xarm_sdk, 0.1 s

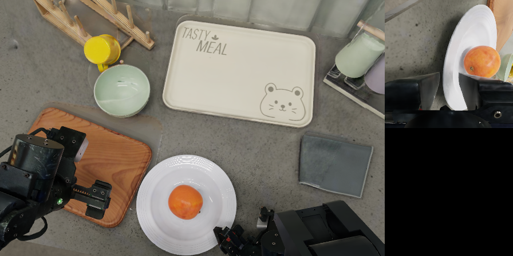R 258 -92 38, 42 61 -67, 38 55 74, 29. L 305 184 214, 38 -8 -92, 21 98 0, 86. Camera 182 -38 862, 36 4 -93, 11 -99 0
right.set_servo_cartesian([257.7, -91.8, 38.1, 132.0, 0.0, 145.1])
right.set_gripper_position(283)
left.set_servo_cartesian([305.3, 183.8, 213.6, 179.8, 22.7, 167.7])
left.set_gripper_position(849)

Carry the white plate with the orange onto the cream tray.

right.set_servo_cartesian([268.4, -78.9, 22.9, 131.8, 0.4, 144.6])
right.set_gripper_position(278)
left.set_servo_cartesian([305.2, 183.7, 213.7, 179.8, 22.8, 167.8])
left.set_gripper_position(850)
